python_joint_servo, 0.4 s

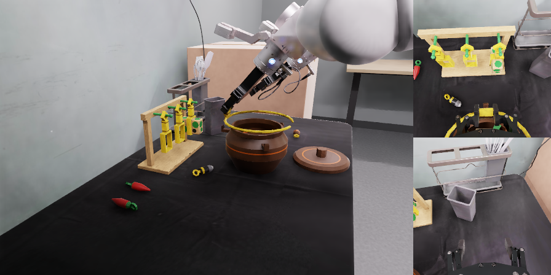R joints 91 48 -111 -109 119 -2 -66, 542 -216 161, 76 -14 -64, -16 -99 3, 70. L joints -77 13 89 -83 -124 13 76, 557 0 155, 64 1 -77, 2 -100 0, 24. Camera 275 695 364, 42 -83 -37, -90 -44 -2
right.servo_j([1.584, 0.837, -1.934, -1.895, 2.077, -0.036, -1.150])
right.gripper.move(0.070)
left.servo_j([-1.350, 0.221, 1.554, -1.455, -2.158, 0.234, 1.320])
left.gripper.move(0.024)

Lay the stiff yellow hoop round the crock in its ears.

right.gripper.move(0.071)
left.servo_j([-1.344, 0.218, 1.565, -1.446, -2.147, 0.225, 1.306])
left.gripper.move(0.000)
